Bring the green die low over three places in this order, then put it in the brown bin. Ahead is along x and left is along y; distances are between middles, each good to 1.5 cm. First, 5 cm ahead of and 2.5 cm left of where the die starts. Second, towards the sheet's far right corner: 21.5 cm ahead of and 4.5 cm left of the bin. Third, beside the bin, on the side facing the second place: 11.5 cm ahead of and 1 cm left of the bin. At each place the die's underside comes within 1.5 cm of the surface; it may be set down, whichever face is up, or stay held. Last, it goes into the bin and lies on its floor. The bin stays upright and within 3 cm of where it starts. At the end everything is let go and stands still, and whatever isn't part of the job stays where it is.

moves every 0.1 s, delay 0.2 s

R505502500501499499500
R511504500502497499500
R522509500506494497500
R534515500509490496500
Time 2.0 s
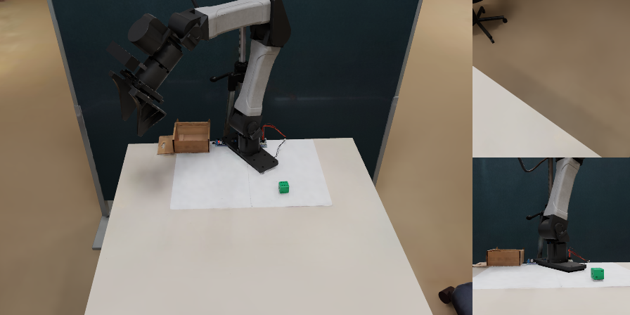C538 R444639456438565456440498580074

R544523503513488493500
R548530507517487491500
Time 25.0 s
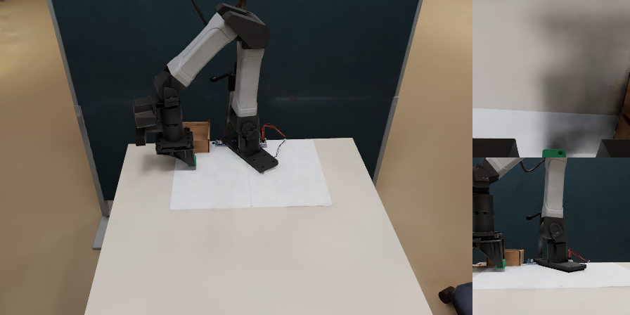C538 R473694492502600501491499600020

R502453521499504501490
R506453533499503499490
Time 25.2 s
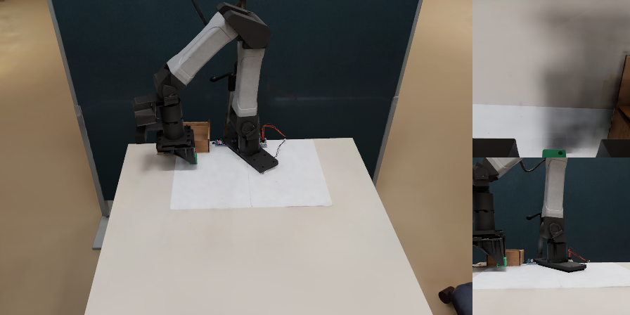C538 R473691493503600501493499600020

R513469542500501496490
R517484545500499495490
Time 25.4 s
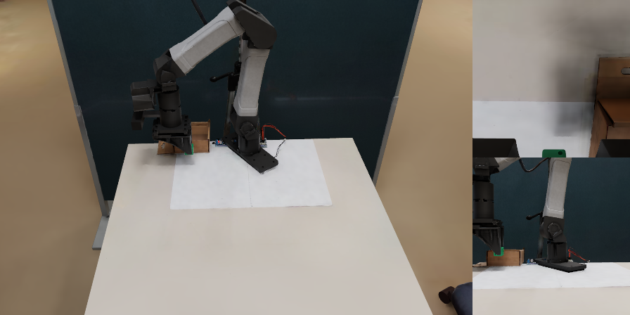C538 R471684496499600500497500600020

R517494538500496495490
R514508533500495496490
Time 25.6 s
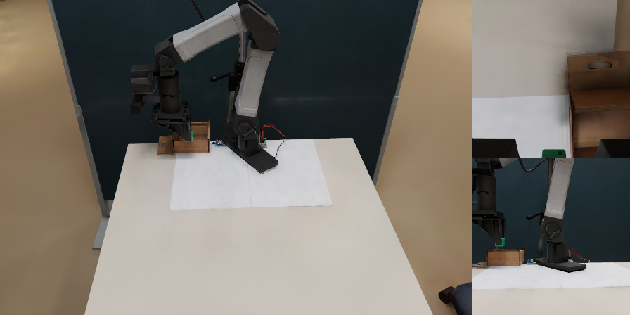C538 R471679503499600500502500600020

R510518529499493498490
R509525526499493499490
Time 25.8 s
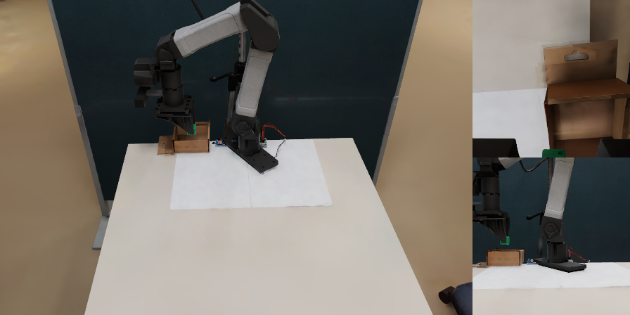C538 R473678510502600500504500600020

R506528519499494499490
R501527512499494500490
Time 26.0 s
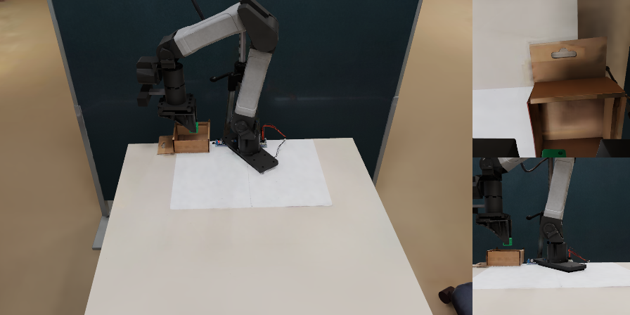C538 R474680515503600500504500600020

R499525507499495501490
R499522505499496501490
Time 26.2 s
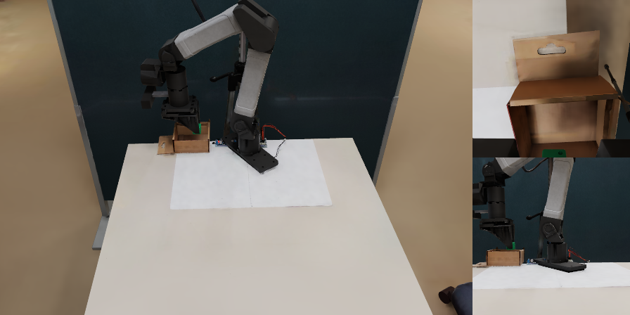C538 R476684518504600499503500600020

R500518504499497501490
R501514502
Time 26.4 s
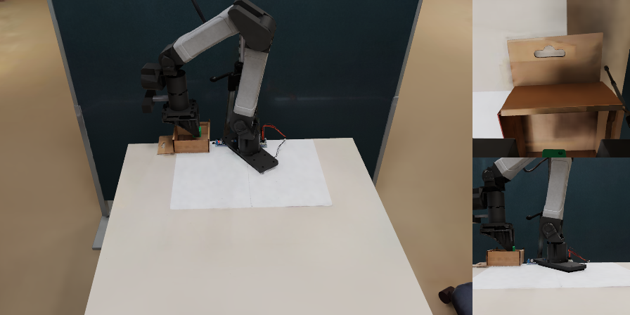C538 R475688519504600499501501600020

R502513501
R503513500
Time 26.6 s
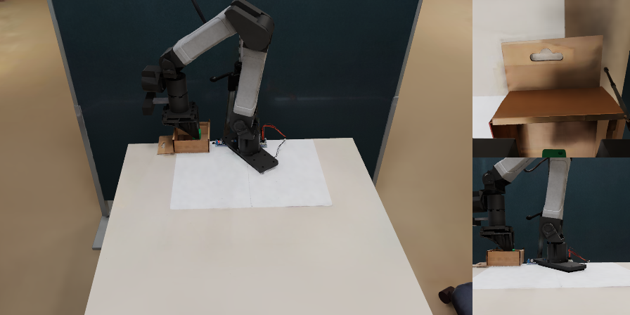C538 R475690519503600500500500600020

R504514499
R504514499
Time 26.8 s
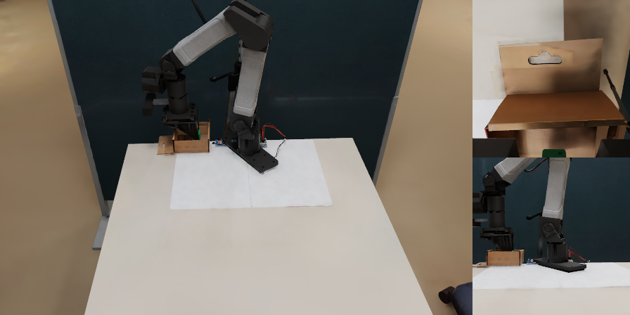C538 R474691520502600500500500600020

R504511499
R504508499
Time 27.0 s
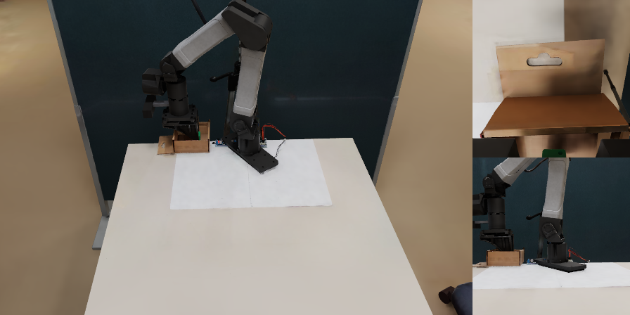C538 R474693520503600500500500600020

R504506499
R505505499
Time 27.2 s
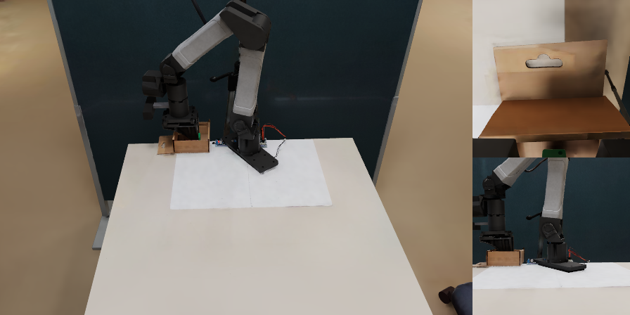C538 R474694520502600500500500600020

R506505498
R506504498
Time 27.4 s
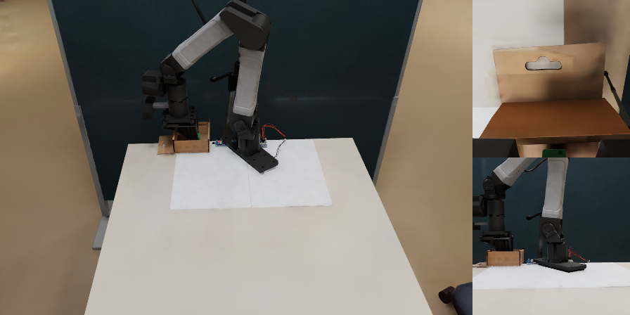C538 R474694520502600500499500600020

R504502499
hold
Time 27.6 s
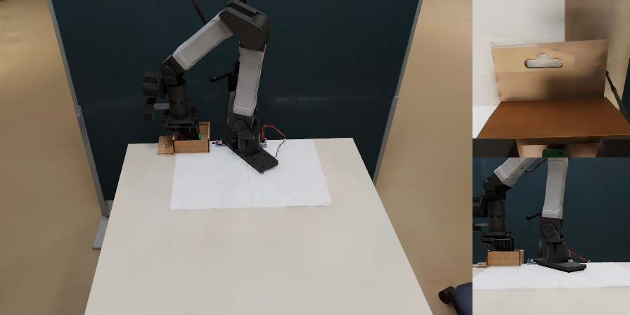C538 R475695520503600500499500600020

hold
hold
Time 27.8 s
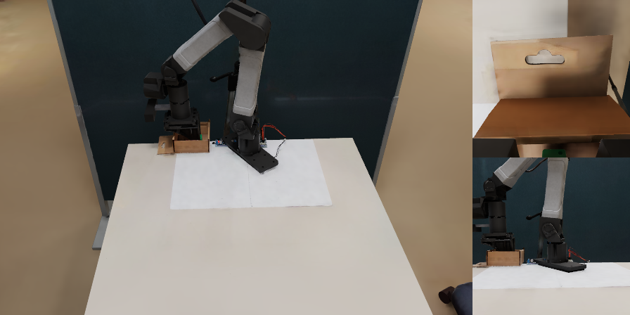C538 R476695520503600499498501600020

hold
R500500499500500500518
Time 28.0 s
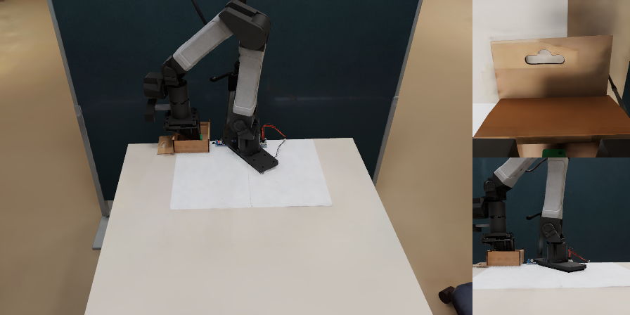C538 R476695520503600499498501600020

R500500500500500500518
R500500500500500500518
hold
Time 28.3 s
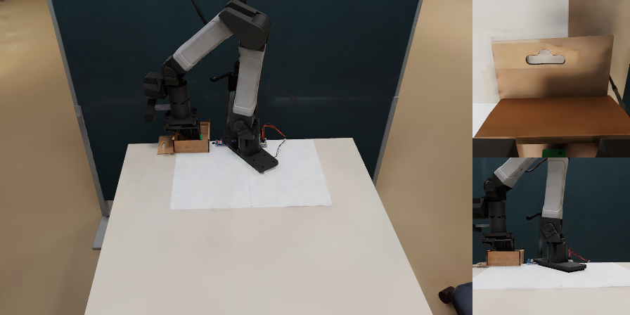C538 R476695520503600499498501600029

hold
hold
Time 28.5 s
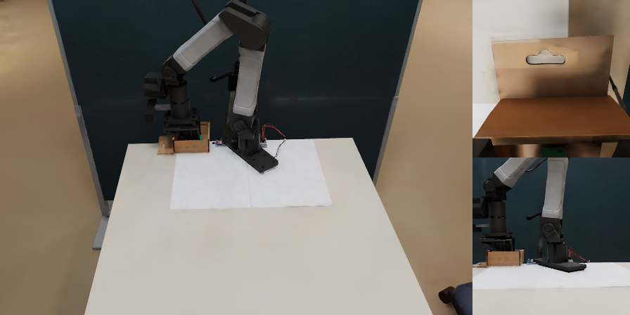C538 R476695520503600499498501600039

R500495500
R500489500
R500477500
R498464500
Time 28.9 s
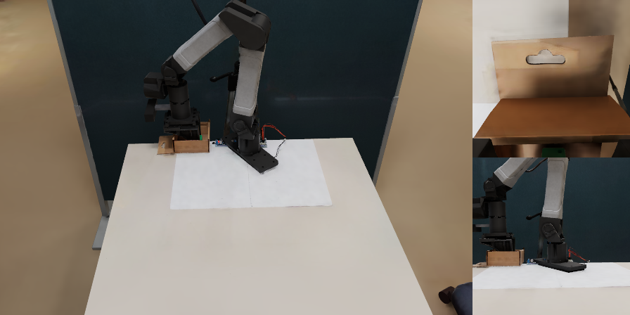C538 R476695520504600499498501600039

R495449501
R497441501
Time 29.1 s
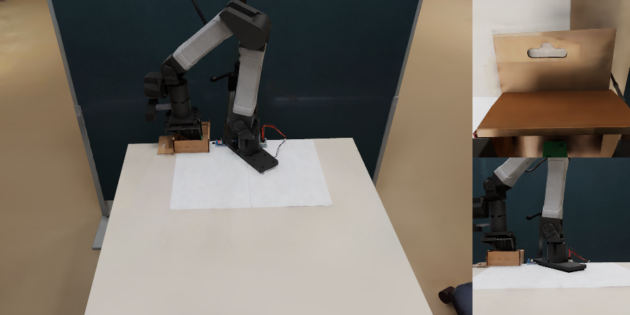C538 R477693520505600499498502600039

R502443500500500500517
R508449498500500498517
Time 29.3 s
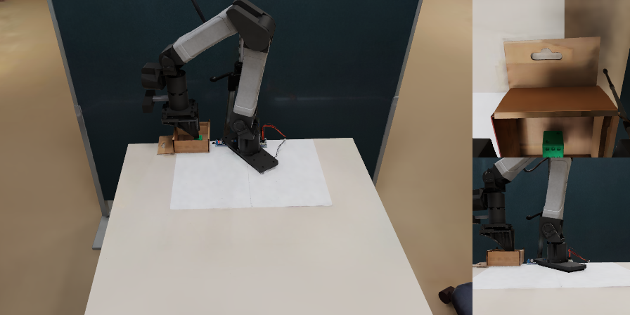C538 R474686520502600499498501600039

R511461498499500497527
R511470498499500497515
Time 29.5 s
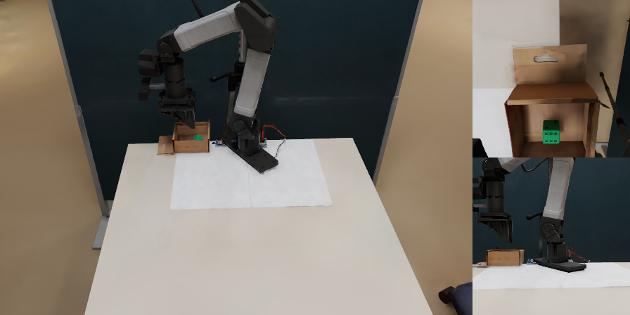C538 R472677521500600500498500600052

R509480498500500497509
R506487499
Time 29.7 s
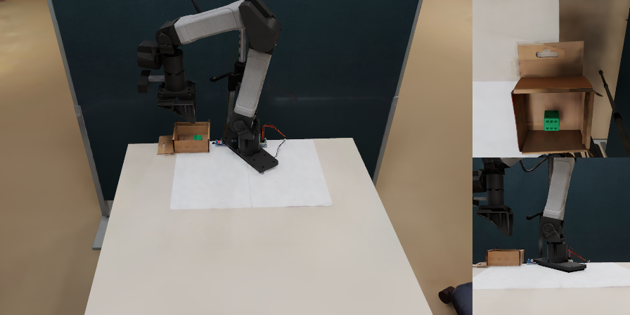C538 R473672520501600499498501600070

R503490499
R501492500
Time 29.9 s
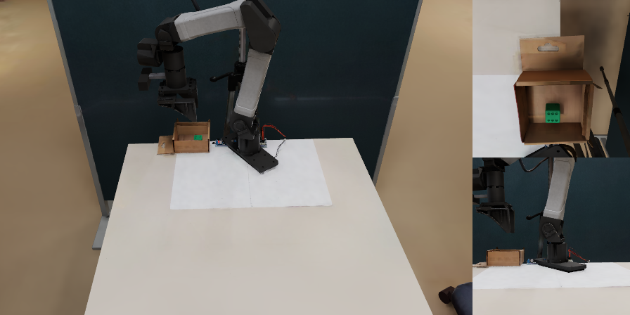C538 R475670520504600499498501600074

R499492501
R498492501
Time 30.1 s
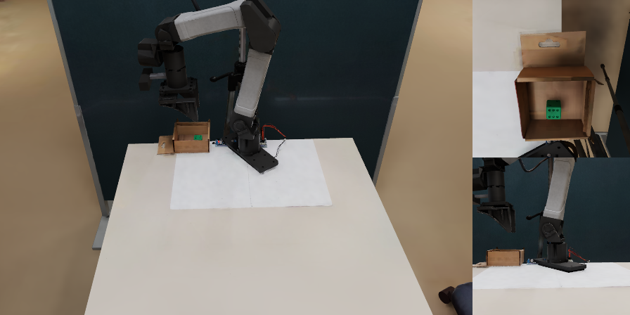C538 R475670520505600499498502600074

R498493501
R499496501
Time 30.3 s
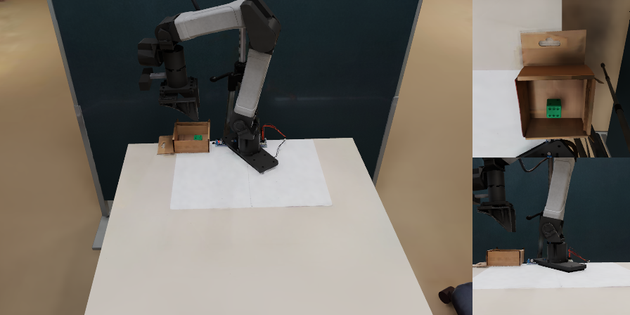C538 R475669520505600499498502600074

R500498500
hold
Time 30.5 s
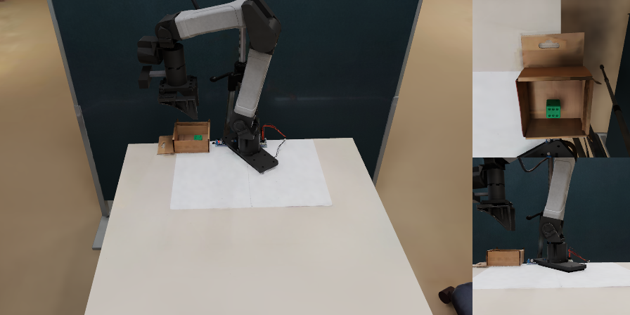C538 R475668520504600499498501600074

hold
hold
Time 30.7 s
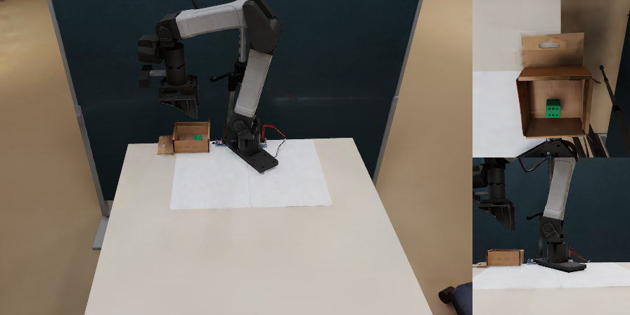C538 R475668520503600499498501600074

hold
hold
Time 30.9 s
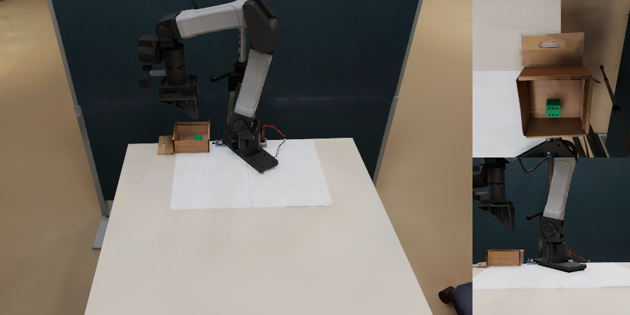C538 R475668520503600499498501600074

hold
hold
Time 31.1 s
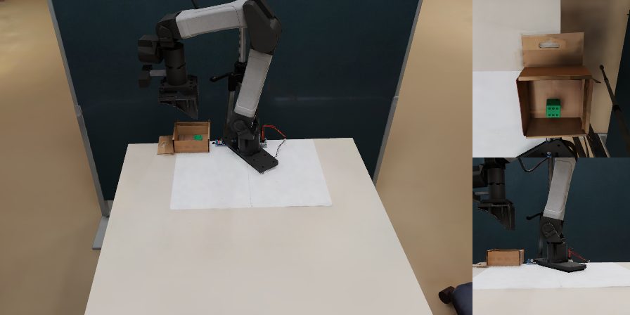C538 R475668520503600499498501600074

hold
hold
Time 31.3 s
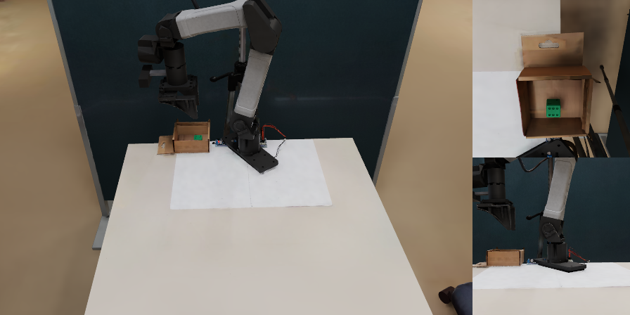C538 R475668520503600499499501600074

hold
hold
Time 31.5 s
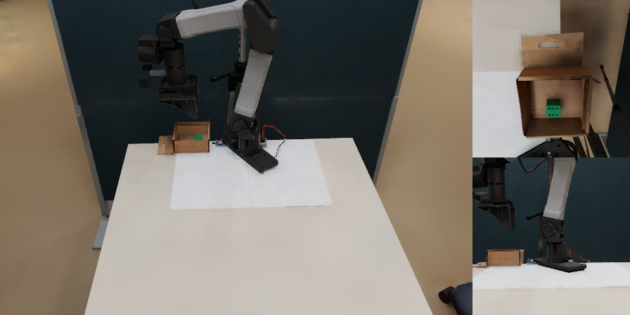C538 R475668520503600499499501600074

hold
hold
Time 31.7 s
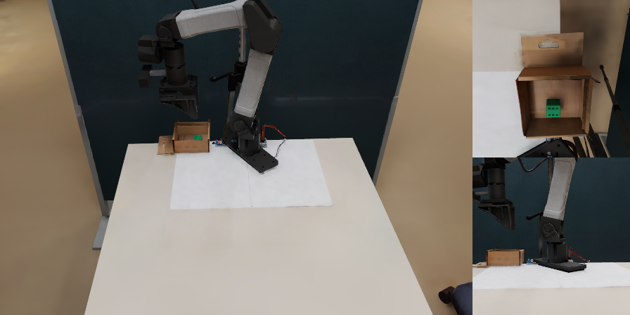C538 R475668520503600499499501600074

done
